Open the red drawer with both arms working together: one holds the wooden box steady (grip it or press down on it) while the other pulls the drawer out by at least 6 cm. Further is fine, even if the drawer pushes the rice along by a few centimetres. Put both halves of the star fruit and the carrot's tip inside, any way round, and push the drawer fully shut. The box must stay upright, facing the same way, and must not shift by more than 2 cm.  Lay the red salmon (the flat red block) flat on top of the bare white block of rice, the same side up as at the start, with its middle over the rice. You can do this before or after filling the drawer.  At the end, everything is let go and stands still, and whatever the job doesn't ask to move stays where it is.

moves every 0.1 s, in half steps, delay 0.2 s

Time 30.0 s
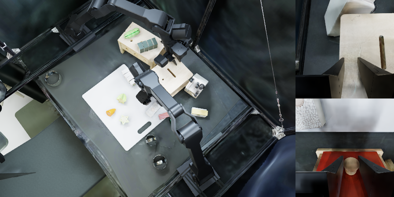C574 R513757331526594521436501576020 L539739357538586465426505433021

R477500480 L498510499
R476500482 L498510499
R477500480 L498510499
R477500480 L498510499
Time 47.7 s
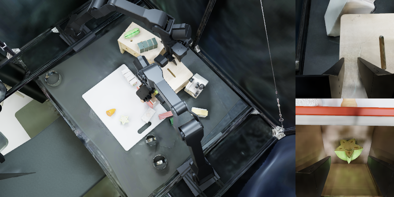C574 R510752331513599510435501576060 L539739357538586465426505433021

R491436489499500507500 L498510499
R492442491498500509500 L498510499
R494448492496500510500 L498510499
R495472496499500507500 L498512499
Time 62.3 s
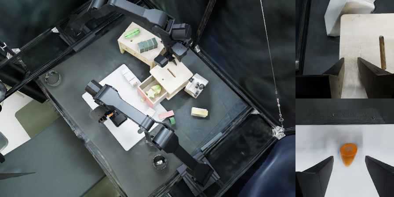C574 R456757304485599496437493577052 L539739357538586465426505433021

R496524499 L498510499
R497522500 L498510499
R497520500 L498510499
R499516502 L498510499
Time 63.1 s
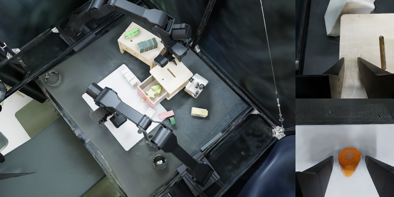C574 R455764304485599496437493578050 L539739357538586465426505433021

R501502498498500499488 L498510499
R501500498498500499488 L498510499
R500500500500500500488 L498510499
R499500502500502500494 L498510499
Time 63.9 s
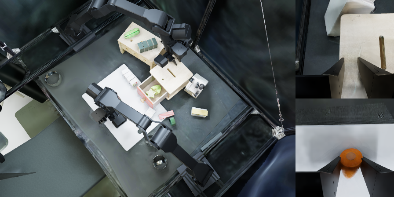C574 R455764304485599496438494578026 L539739357538586465426505433021

R500500500500500500494 L498510499
R500498500500500500494 L498510499
R507484504501500498494 L498510499
R514466505501500498504 L498510499
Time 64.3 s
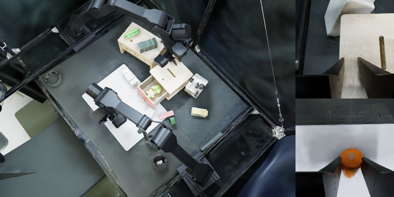C574 R455764304485599496438494578024 L539739357538586465426505433021

R539448516504500495500 L498510499
R559442527507500492500 L498510499
R573442535509500489500 L498510499
R577444533509500489500 L498510499
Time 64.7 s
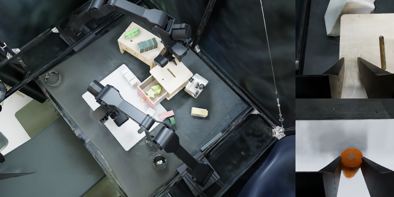C574 R459757306487599497437494578024 L539739357538586465426505433021

R577444533509500489500 L498510499
R577444533509500489500 L498510499
R577444533509500489500 L498510499
R579442534509500489500 L498510499
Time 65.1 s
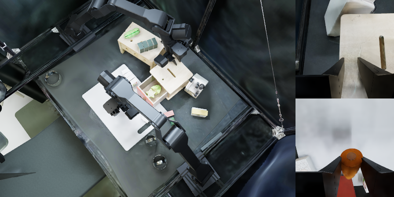C574 R474745312494600503437494577024 L539739357538586465426505433021

R576444532508500491500 L498510499
R572444531508500491500 L498510499
R561454527505500491500 L498510499
R550462522507500492500 L498510499
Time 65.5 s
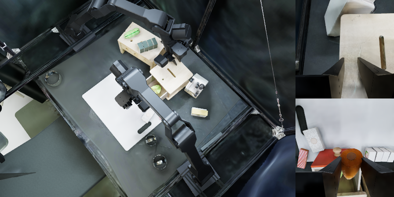C574 R489734319500600508436494576024 L539739357538586465426505433021

R526480512 L498510499
R507492504 L498510499
L498510499
L498510499
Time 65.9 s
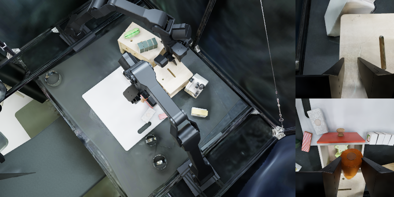C574 R497728323505599512435494576024 L539739357538586465426505433021

L498510499
L498510499
L498510499
L498510499
L498510499
R507508501496500502500 L498510499
R517514505493500502500 L498510499
R520518507490500502500 L498510499
R520518507493498502500 L498510499
R519518506492498503500 L498510499
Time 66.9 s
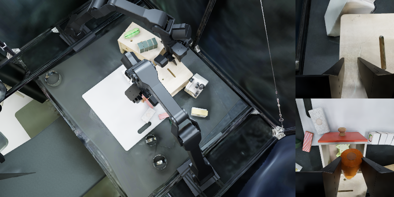C574 R499729323504600509436495577024 L539739357538586465426505433021

R522520506490500502500 L498510499
R519518506492500503500 L498510499
R519522506493500502500 L498510499
R514524505493498502500 L498510499
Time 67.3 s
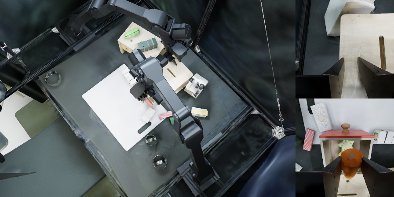C574 R503733325501600503436498576024 L539739357538586465426505433021

R513524503 L498510499
R510526501 L498510499
R508528499 L500510500
R506528500 L498510499
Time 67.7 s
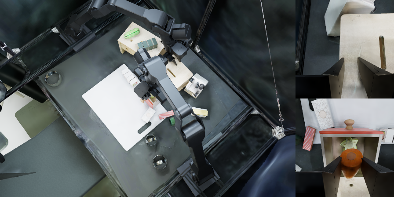C574 R506737325500600500435501576024 L539739357538586465426505433021

R504528501 L498510499
R503528500 L498510499
R503528497 L498510499
R501528498 L498510499
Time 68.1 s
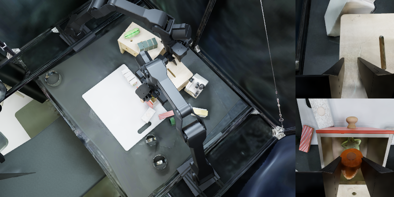C574 R507743325500600500435500576024 L539739357538586465426505433021

R503528500 L498510499
R503528500 L498510499
R503530500 L498510499
R501528498 L498510499
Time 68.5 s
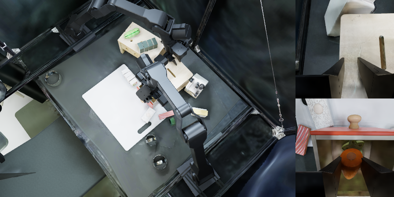C574 R508748325500600500435500576024 L539739357538586465426505433021

R501524498 L498510499
R501520498 L498510499
R500516500 L498510499
R500512500498500499519 L498510499
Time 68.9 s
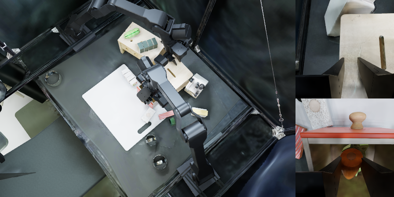C574 R508753325500600500435500576024 L539739357538586465426505433021

R500504500498500499519 L498510499
R500502500499500502512 L498510499
L498510499
L498510499
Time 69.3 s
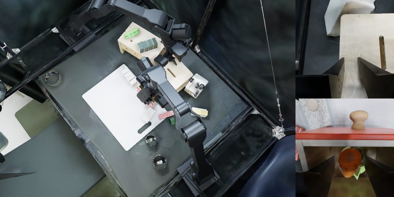C574 R508755325500600499435501576044 L539739357538586465426505433021

L498510499
L498510499
L498510499
R497474497 L498510499
R491450495 L498510499
R487430494501500498500 L498510499
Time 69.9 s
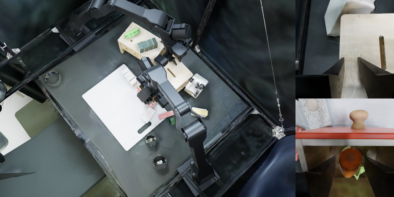C574 R508754325500600499435500576043 L539739357538586465426505433021

R484426494 L498510499
R486430495508500491494 L498510499
R490436496514502483494 L498510499
R494466498511500488488 L498510499
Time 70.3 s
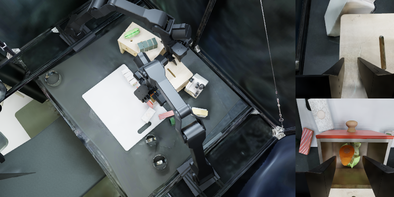C574 R505741324501600500435501576041 L539739357538586465426505433021

R500488500504500495488 L498510499
R502502501500500500488 L498510499
L498510499
R498500499500500500494 L498512499
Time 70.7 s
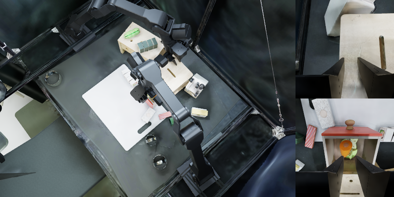C574 R505734324508600506435501576020 L539739357538586465426505433021

L498510499
L498510499
L498510499
L498510499
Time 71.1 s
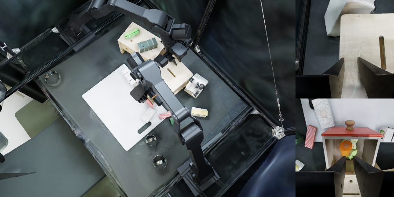C574 R504735324508600506435501576013 L539739357538586465426505433021

L498510499
L498510499
L498510499
R478512489502500494500 L498510499
R432542456510502485500 L498510499
R399562425520502477500 L498510499
R414556428519502482500 L498510499
R461526466509502492500 L498510499
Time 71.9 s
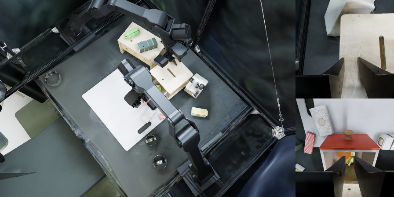C574 R496739318514598511435501576013 L539739357538586465426505433021

R495506496 L498510499
L498510499
L498510499
L498510499
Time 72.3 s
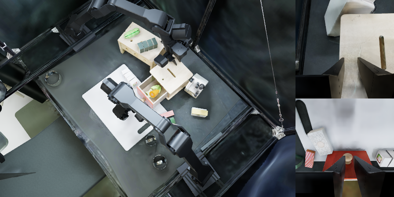C574 R488744312520596517436500577013 L539739357538586465426505433021

L498510499
L498510499
L498510499
L498510499
R501512498 L498510499
R502522501 L498510499
R502528501 L498510499
R500526503 L498510499
R502528501500500497500 L498510499
